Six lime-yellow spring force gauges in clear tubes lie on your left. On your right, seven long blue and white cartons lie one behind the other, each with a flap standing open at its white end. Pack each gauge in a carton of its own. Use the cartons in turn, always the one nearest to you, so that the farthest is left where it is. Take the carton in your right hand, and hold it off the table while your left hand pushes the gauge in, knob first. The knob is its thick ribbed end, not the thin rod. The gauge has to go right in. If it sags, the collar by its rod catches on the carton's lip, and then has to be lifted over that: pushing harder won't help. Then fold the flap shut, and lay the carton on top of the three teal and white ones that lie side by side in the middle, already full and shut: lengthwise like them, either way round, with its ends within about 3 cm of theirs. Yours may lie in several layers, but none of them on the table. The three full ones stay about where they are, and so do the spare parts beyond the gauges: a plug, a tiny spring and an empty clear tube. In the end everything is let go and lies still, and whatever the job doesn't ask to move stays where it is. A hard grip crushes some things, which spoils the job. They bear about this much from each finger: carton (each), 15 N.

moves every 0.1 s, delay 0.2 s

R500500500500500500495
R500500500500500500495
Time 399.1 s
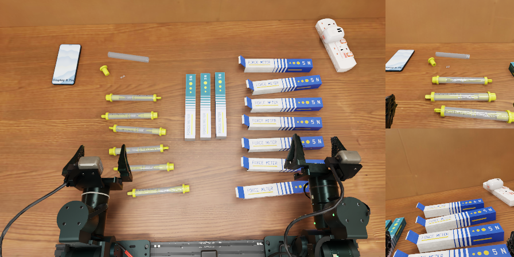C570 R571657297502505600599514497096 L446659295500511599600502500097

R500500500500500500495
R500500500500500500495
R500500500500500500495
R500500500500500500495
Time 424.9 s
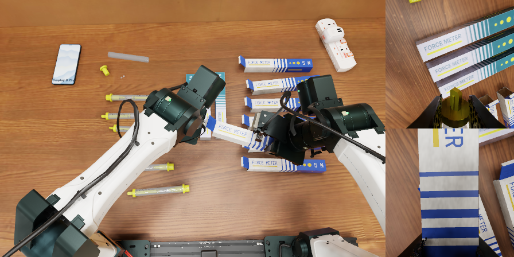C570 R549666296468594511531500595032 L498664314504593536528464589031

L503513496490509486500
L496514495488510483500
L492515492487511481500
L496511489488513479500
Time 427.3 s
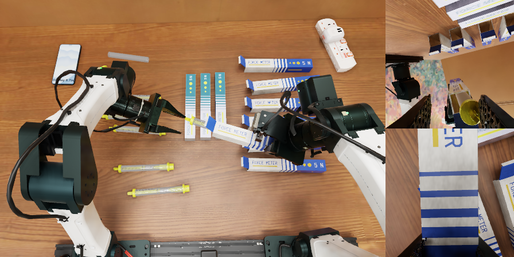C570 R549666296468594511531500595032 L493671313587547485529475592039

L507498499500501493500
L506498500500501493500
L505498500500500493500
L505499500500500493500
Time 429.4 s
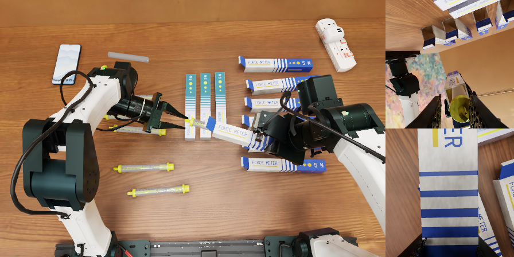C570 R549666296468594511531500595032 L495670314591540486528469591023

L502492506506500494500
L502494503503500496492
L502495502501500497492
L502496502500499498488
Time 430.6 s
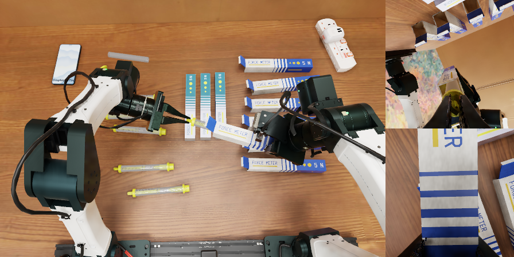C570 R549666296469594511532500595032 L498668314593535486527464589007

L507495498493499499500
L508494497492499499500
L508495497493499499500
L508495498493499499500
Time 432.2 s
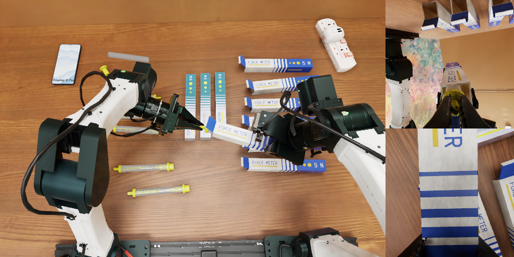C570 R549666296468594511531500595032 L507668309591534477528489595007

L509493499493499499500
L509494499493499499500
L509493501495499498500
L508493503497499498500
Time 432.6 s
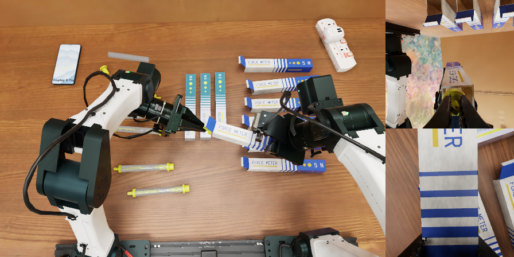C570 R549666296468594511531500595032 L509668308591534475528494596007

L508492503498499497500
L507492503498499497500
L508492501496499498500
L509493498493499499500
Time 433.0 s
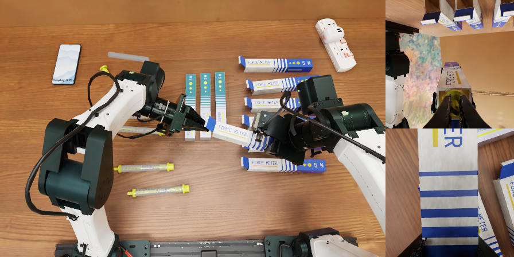C570 R549666296468594511531500595032 L511668309591533475528494596007

L509493497491499499500
L508493496490499500500
L508494496490499501500
L508494497491499501500
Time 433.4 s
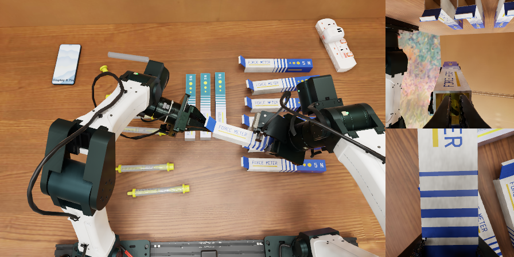C570 R549666296468594511531500595032 L513668308591533474528499596007

L508494497491499501500
L509494497491499501500
L509494497492499501500
L506495499494499500507
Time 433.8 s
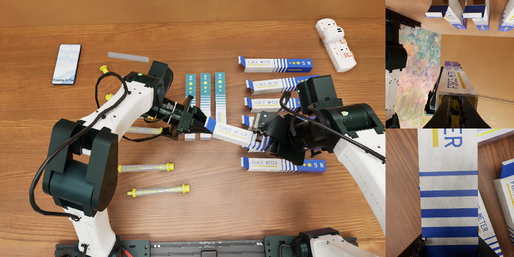C570 R549666295469594510531500595032 L515668306590533471528508596007

L503495500496499500507
L503495499497500499505
L502494499
L503494500
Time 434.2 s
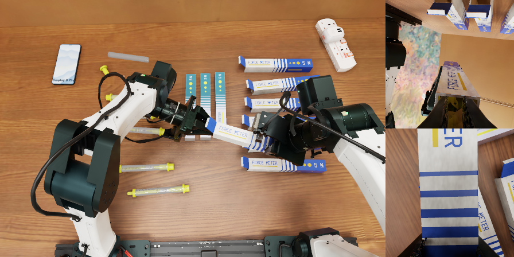C570 R549666295469595510532500595032 L516668306590533471527511596013

L503495500
L503495500
L502495500
L502495501
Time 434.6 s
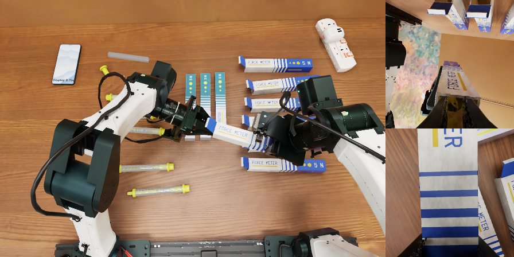C570 R549666295469595510532500595032 L516668306590532471527512596013

L502496501
L500500500500500500500
L500500500
hold
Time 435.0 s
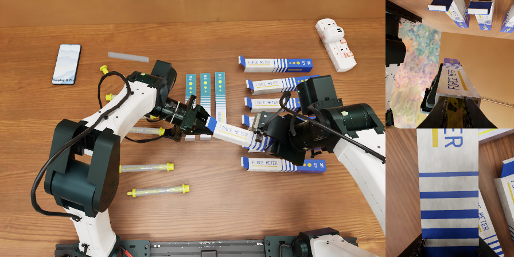C570 R549666295469595510532500595032 L516667306590531471527513596013

hold
L497501500503501500500
L495501500506502499500
L485502504515502496500
L475503509522501494500
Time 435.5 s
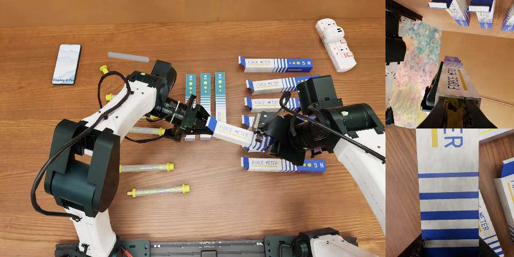C570 R549666295469595510532500595032 L516666306590531470527512595013

L463508513527501496500
R502500500 L453513516530500500500
R503501500 L461514514526500502500
R503501500 L471507510522501509493
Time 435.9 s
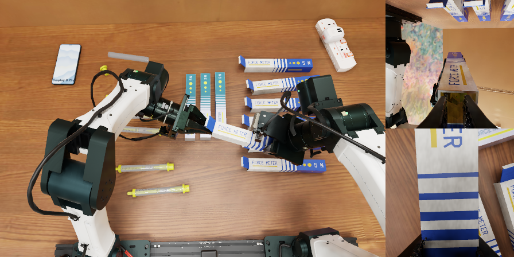C570 R548666296467594511530500595032 L509665308592529474528495596013

R503501500 L478498505517501515493
R503501500 L479489505515500519500
R503501500 L477479507516498521500
R503501500 L486465503510496522500
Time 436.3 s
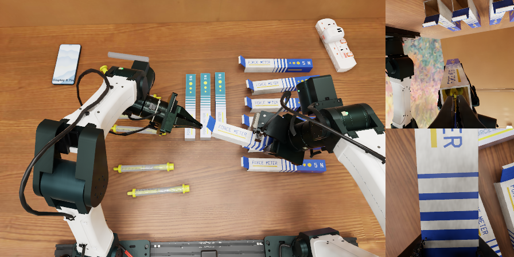C570 R548666296467594511531500595032 L504663310589540479531482594003

R502500500 L494455498503494523500
L511456497501492522500
L525462498502491520500
L523486496500491516500
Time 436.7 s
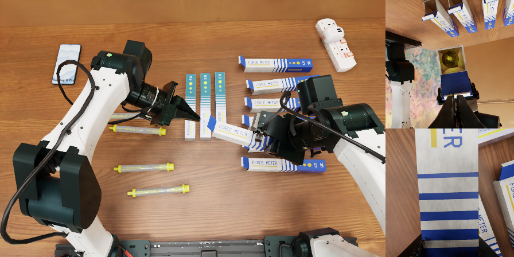C570 R549666296468594511531500595032 L506650309583553482531483593003

L514503498499492513500
L505514499498493511500
L500516500499494510500
L498517500500496508500
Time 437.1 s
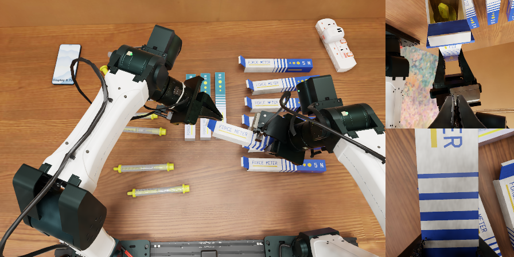C570 R549666296468594511531500595032 L517645306578560483530488594003

L497516501501497507500
L495516503502498506500
L495517503502498505500
L496519504502499505500
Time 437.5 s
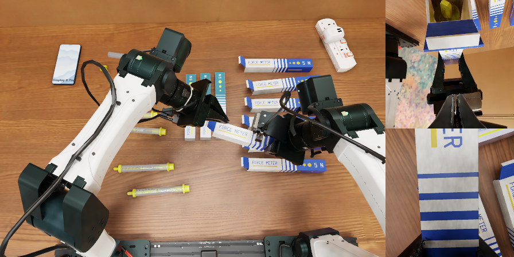C570 R549666296468594511531500595032 L519646305578560482531489595003

L496519503501499505500
L495518504501499505500
L494518504501498505500
L492517505501498505500
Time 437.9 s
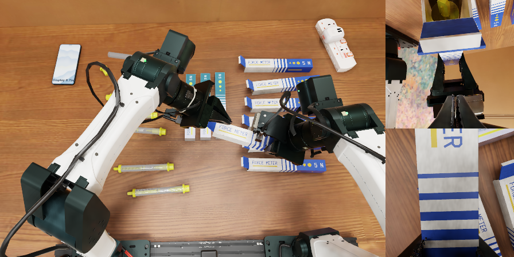C570 R549666296468594511531500595032 L521647305578560481532488594003

L492516504501498506500
L491515504501498506500
L491515504501498506500
L492513504501498505500
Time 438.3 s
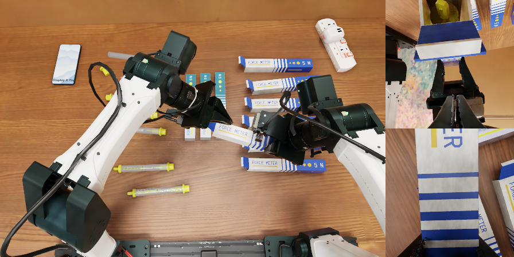C570 R549666296468594511531499595032 L521649305577561481532489594003

L494509504501499504500
L496505504
L497503503
L498500502
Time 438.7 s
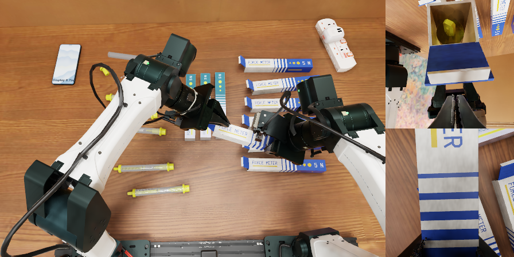C570 R549666296468594511531499595032 L520651305575564482531490594003

L498499502
L499498501
L499498501
hold
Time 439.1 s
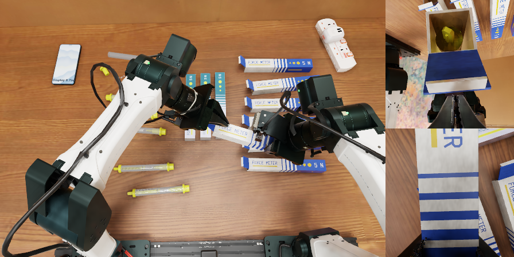C570 R549666296468594511531499595032 L519652306575564482531489594003

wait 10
L493501503498497500500
L485504505495494501500
L482507505497496501500
L484510501500500501500
L487512498
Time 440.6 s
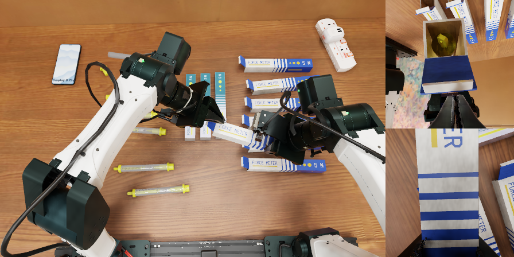C570 R549666296468594511531499595032 L515652309575564485527490596003

L487514497501502500500
L487516499502501500500
L488517500502501500500
L491516501
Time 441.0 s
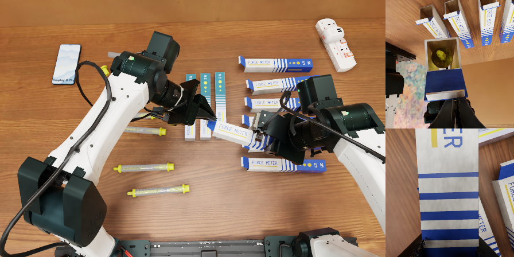C570 R549666296468594511531499595032 L511655310575565486527489596003

L493516500502501499500
L495519499502501499500
L497521497
L503520492
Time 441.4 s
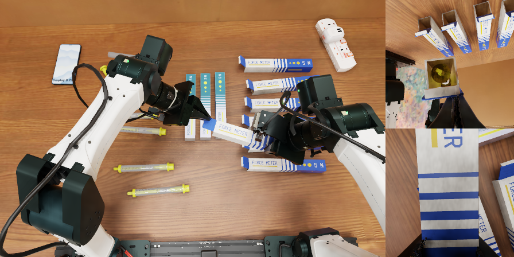C570 R549666296468594511531499595032 L509658312575565489527484595003

L508520488497500500500
L510517486495500501500
L512512485494500501500
L514508486495501500500
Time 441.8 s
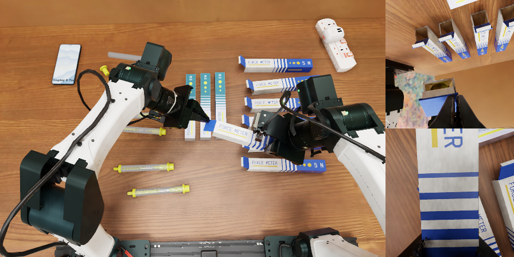C570 R549666296468594511531499595032 L509664312576564490527483595003

L514508485495501500500
L510507486495501501500
L507506487496502501500
L495506493499502500500
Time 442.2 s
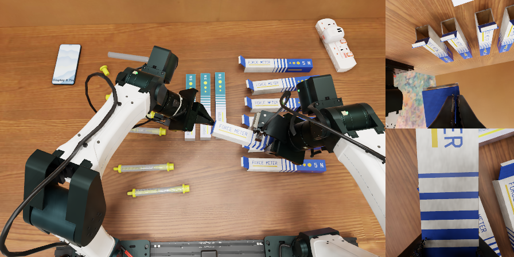C570 R549666296469594511531500595032 L512664311576564489527484595003

L487507496502502500500
L488506497502503500500
L482490496498501501500
L480473496496500502500
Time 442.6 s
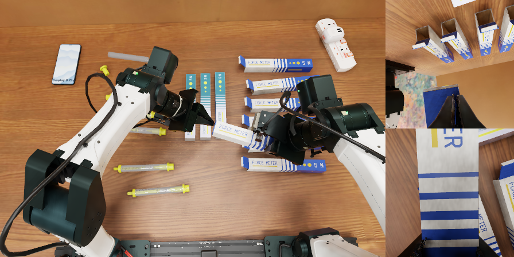C570 R549666296469594511531500595032 L510665311576564490528482594003

L488473502
L496483506504501498500
L500494499502502499500
L501496498
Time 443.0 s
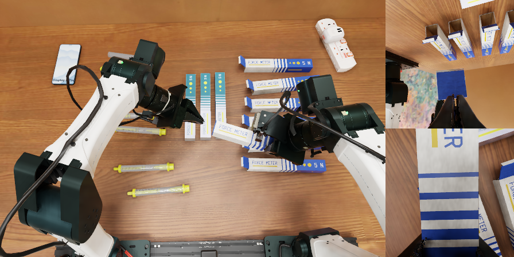C570 R549666296469594511531500595032 L505659311574566487527488595003

L501496499
L501497499
L501497499
L501497499
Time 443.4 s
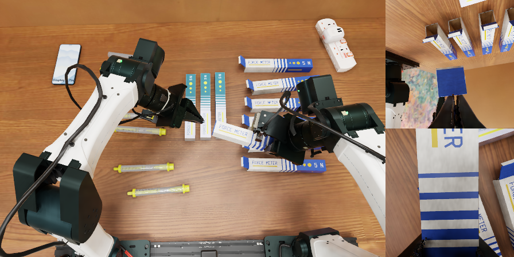C570 R549666296469594511531500595032 L505659310574566487528487595003

L501498499
hold
hold
R497500502500505500500 L498500503501499502514
R494500504500509500500 L494501507501498505514
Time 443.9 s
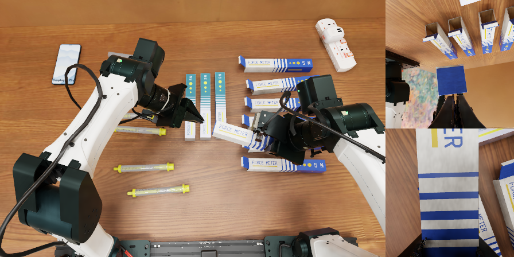C570 R549666296469594511531500595032 L505659310575565487529487595003

R485500509500516500500 L486503515502496511527
R478501513499521499500 L478508523503495517520
R473501517498526498500 L470515529503493521524
R471502522497529498500 L465521530503493524515
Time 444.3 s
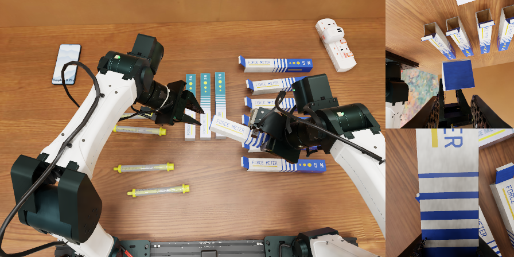C570 R544666298468594515540499591032 L503656313571569489528486595035

R470502525498531497500 L462522529503492525507
R470503526498532497500 L460522529503493526500
R471502526499533497500 L457521528502492527500
R471502527499533497500 L455521527502492527500
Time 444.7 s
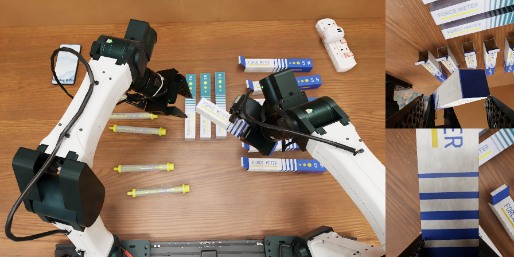C570 R532666304473594519561501579032 L494658321557582496524488596050

R471501528500533497500 L453521526502492527500
R470501529500533498500 L452520525502492527500
R471501528501533498500 L450520524501492527500
R471502527501532497500 L448520523501492528500
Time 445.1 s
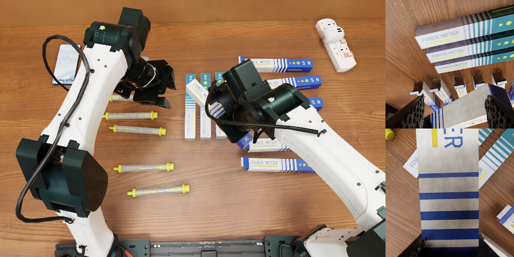C570 R519665311479595523580503559032 L482662329538593501521490597050

R471504526500532497500 L447519522501492528500
R470506527501532497500 L446518521501492528500
R472514526502531497500 L445516519500492528500
R474521525502531497500 L445516517500492527500
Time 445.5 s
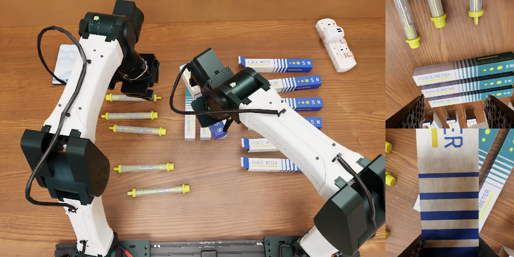C570 R507666319487596525594504535032 L469665336517599505517492598050

R485518517502523497500 L457513512500494522500
R490525514502522497500 L457512511500494522500
R491530513503522497500 L454512512500494523500
R493525511503517497500 L461511510500494520500
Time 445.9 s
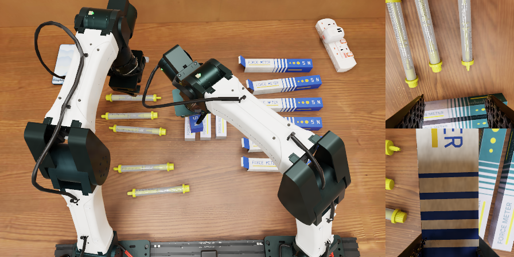C570 R498673325494596526600504509032 L456667340496600506514494599050

R497530507503511496500 L458512508499494521500
R500528506504507497500 L458510508499494521500
R502527504503505496500 L461509508499495520500
R508533497500503493500 L463508507499495519500
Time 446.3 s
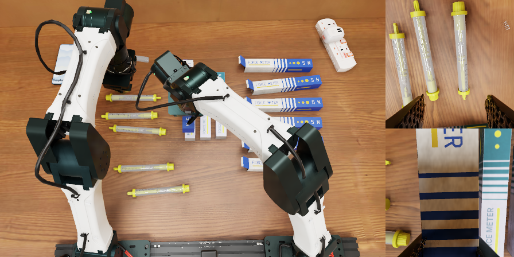C570 R494679328494596529600507498032 L447669343481598506511496599050

R508532496500502493500 L466507505499495517500
R508529495500501493500 L469506504499496516500
R508526495500501493500 L471506504499496515500
R508524496500501493500 L475506504499496514500
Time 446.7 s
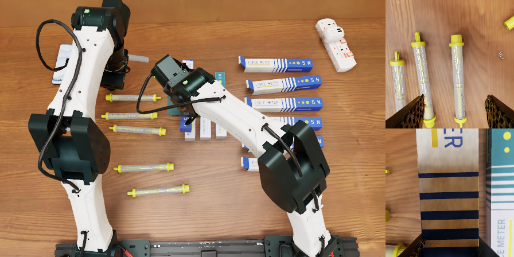C570 R494684328495596529600506496032 L440670344470595505509497600050

R508523496500501493500 L479506503499497512500
R508522496500501493500 L479505502499497511500
R508522496500501493500 L479505502499496511500
R508522496501501493500 L478505502499496511500
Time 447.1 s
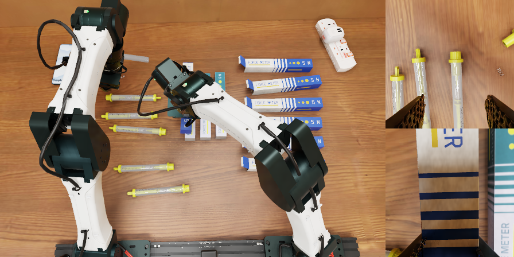C570 R494687328495596528600506496032 L437670345465593505508498600050

R508521495501501493500 L481506502499497511500
R508519495500501493500 L484505501499497509500
R508517495500501494500 L486505501499498508500
R507516496500501494500 L488505501499498507500
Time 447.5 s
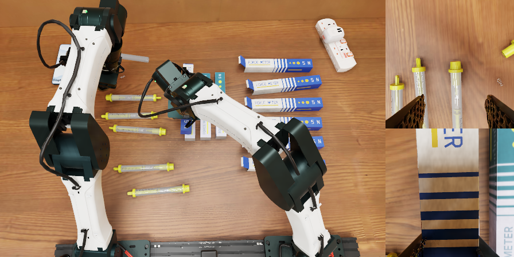C570 R494688328496596529600506496032 L434671345461592504507498600050

R508515495500501494500 L488505501499498507500
R508514496500501494500 L489505501499498506500
R506512496501500495500 L489505501499498506500
R504508498501500496500 L490504501500498505500
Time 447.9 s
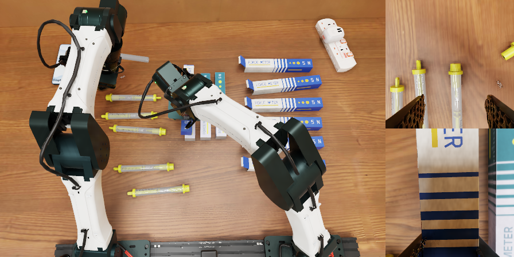C570 R495690327498596528600504496032 L434671345459591504507499600050

R503503499 L493502501500498504500
L496500500
hold
hold
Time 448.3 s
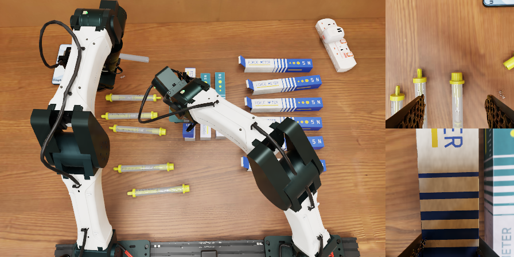C570 R496692327501596529600501496032 L431672346455589502505500600050

hold
hold
hold
hold
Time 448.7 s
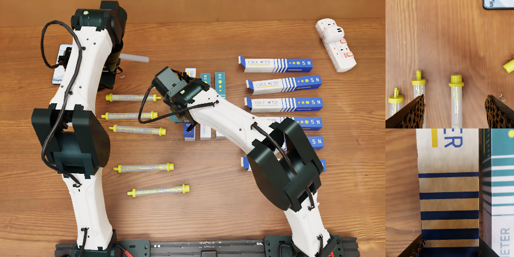C570 R496692327501596529600500496032 L431672346455589502505500600050

hold
hold
R499500500500500500514 L502501499
L504501499
R500498500500500500496 L507501499
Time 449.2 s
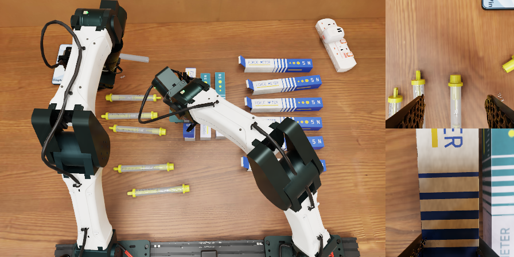C570 R496692327501596529600500496041 L431672346455589503505499600050

R500496500500500500495 L510501499
R499490500 L514501500
R499483501 L517501501
R496468503 L520501501
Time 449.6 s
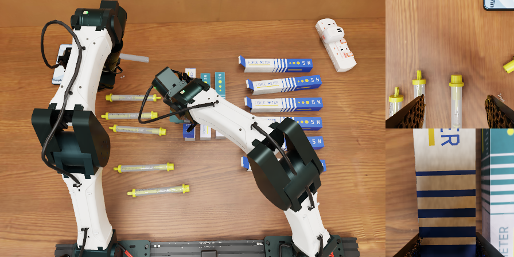C570 R497692326502596528600499496038 L431671345455589502503500600050

R493452507503500503500 L521501501
R490452510505500505500 L516501501
R490449510506499506500 L516501501
R494447507506498506500 L517501500501501499500
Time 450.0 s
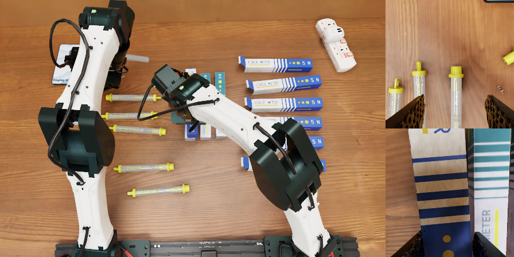C570 R498686325506597524600495496038 L436671346455589502504500600050

R500450504507491506500 L519501500
R506455502508485507500 L521502500502501499500
R521463493507479506521 L521501500
R531474487506475505521 L521502500
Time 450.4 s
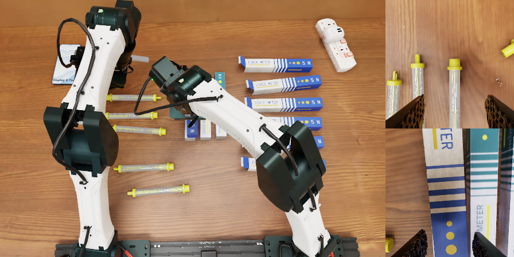C570 R498679324503596527600496501038 L439671346455589503504499600050

R527481491504481503511 L516501500502501499500
R528482490503480503500 L516502500
R528484488504478504500 L516502499
R525484489503481504500 L515502499
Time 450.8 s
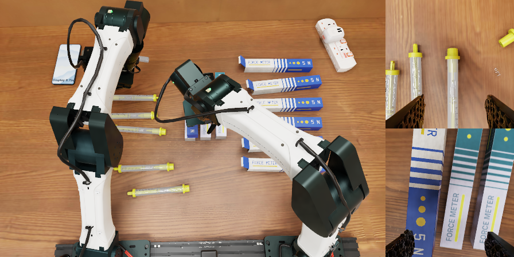C570 R508677320496595530598498519059 L443671346455589504504497600050

R526481490504479504500 L517502500502501499500
R527483488505477505500 L518502500
R524485488504480504500 L515502499
R525484488505478505500 L516502499501501499500
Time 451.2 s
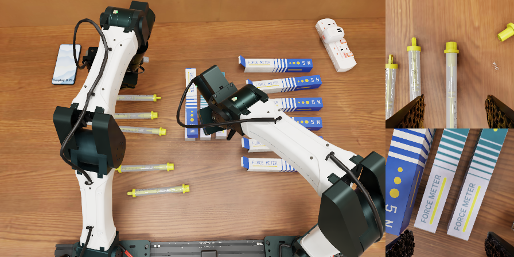C570 R519677315491595529593498536059 L446671346455589506504496600050

R526485487505476505500 L517502500502501499500
R523486488504479505500 L516501500
R522485489505478505500 L517502500
R524487486505475506500 L517502500502501499500
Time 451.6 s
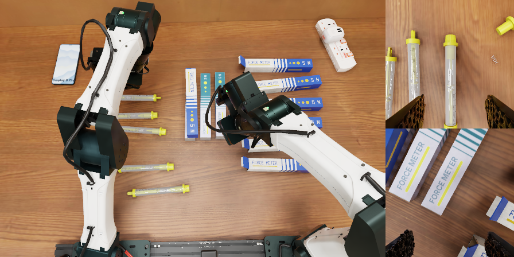C570 R531676310485595528585498553059 L449671346455589507504494600050

R521488488505479506500 L515502501
R522487487505477506500 L516502500
R524488483505475506500 L517502499502501499500
R521489486505478505500 L516502501
